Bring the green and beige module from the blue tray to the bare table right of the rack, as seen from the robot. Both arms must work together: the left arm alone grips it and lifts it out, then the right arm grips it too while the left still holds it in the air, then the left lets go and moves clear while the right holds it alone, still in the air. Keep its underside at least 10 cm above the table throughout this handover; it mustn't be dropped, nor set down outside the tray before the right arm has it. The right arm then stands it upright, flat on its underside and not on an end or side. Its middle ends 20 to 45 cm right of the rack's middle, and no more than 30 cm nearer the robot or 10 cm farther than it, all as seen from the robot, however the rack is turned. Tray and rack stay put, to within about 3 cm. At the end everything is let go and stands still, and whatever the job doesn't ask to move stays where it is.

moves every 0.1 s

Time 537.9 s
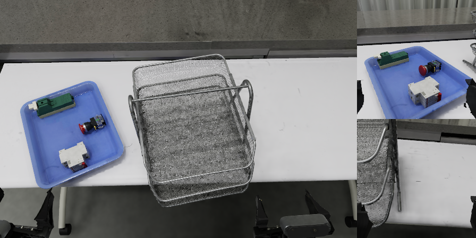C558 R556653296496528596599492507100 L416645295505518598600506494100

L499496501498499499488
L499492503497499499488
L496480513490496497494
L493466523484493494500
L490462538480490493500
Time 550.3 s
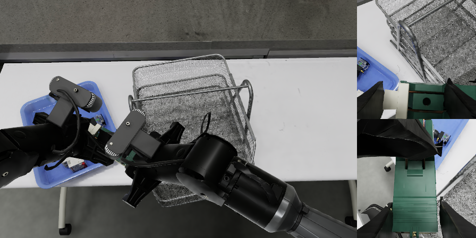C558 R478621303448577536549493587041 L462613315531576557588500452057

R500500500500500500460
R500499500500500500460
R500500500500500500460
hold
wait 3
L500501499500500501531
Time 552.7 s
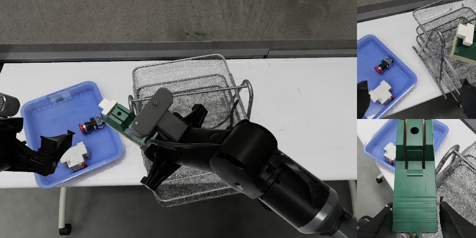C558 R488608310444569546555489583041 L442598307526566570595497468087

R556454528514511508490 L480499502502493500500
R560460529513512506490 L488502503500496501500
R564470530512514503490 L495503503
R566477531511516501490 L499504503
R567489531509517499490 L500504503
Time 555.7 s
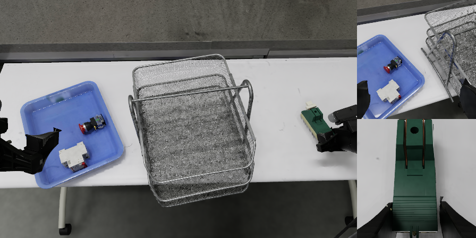C558 R608680350486580558595493532041 L438598307522565572596497472088

R482496497502499510490
R482496497501499510490
R482496497501499510490
R482496497502499511490
R483496497501499510490
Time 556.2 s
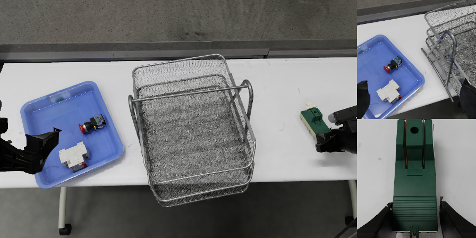C558 R607680350484580558595497531041 L438598307522565572596497472088

R485495498501498508490
R489495499501498505490
R493496500501498503490
R496497500
hold
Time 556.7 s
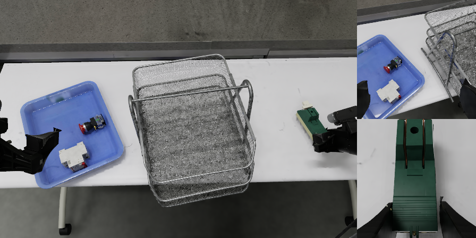C558 R604679350479578559595502532041 L438598307522565572596497472088

hold
hold
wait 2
R500504500
R500507500
R500509500
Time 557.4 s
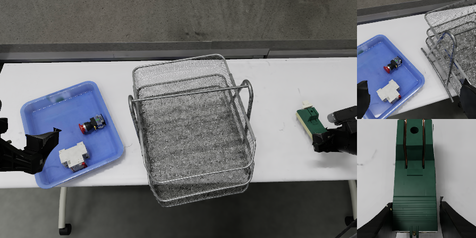C558 R603679350478578559595502533041 L438598307522565572596497472088

R501512500
R502514500
R502515499
R503515499
R502515499
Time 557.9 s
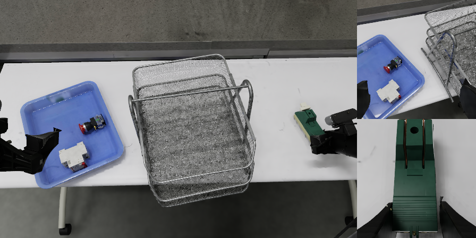C558 R603682350478577559594502533041 L438598307522565572596497472088

R502515499
R502515499
R502515499
R502516499
R501519498
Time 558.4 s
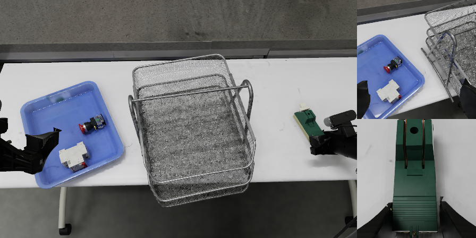C558 R603684351478576561595501533041 L438598307522565572596497472088

R501521497
R500524496496500499490
R500500500500500500490
R500500500
R500503499
R500503499
R500503499499500500535
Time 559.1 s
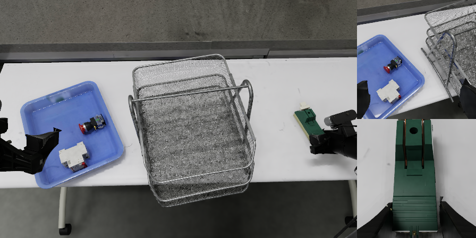C558 R604684351478575562595501532041 L438598307522565572596497472088

R500503499499500500535
R500503499499499500529
R499503499499499500509
R500503499
R500502499
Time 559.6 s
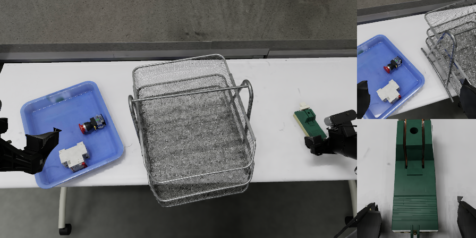C558 R604684351478575562595501532074 L438598307522565572596497472088

R500502500
hold
hold
R500498499
R500495498
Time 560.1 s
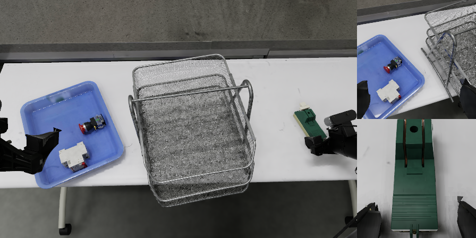C558 R604684351478576562595501532074 L438598307522565572596497472088

R501481493
R503466490
R504456488
R504454487
R503462489
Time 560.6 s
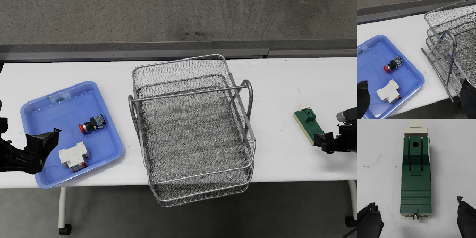C558 R605671347477576561594501533074 L438598307522565572596497472088

R503470491
R502482495
R502489498
R502494500
R502496501
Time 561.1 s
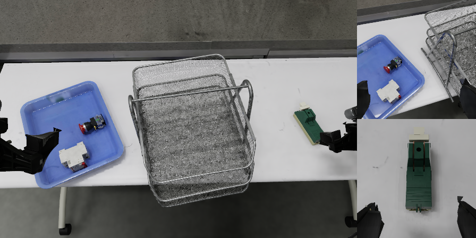C558 R605665345476576561594502534074 L438598307522565572596497472088

R503496502
R503497502
R503497502
R502497501
R502498501
R502499501
R502500501
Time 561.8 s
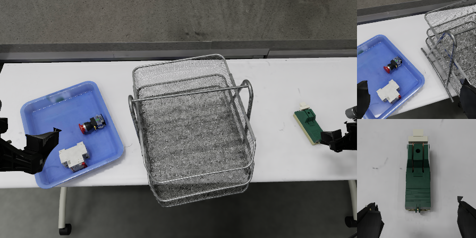C558 R605665345477576561594502533074 L438598307522565572596497472088

R502500501
hold
hold
hold
hold
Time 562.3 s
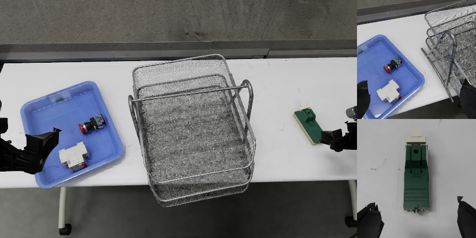C558 R606664345478576562595501533074 L438598307522565572596497472088

hold
hold
hold
hold
hold
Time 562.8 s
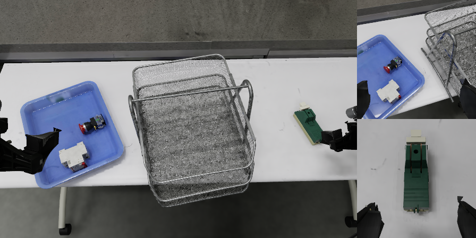C558 R606664345478576562595501533074 L438598307522565572596497472088

hold
hold
hold
hold
hold
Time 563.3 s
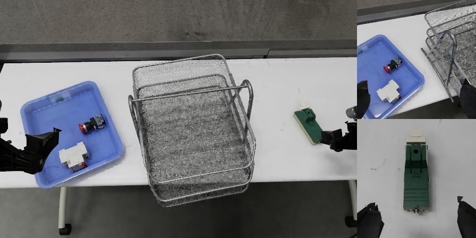C558 R606664345478576562595501533074 L438598307522565572596497472088

done
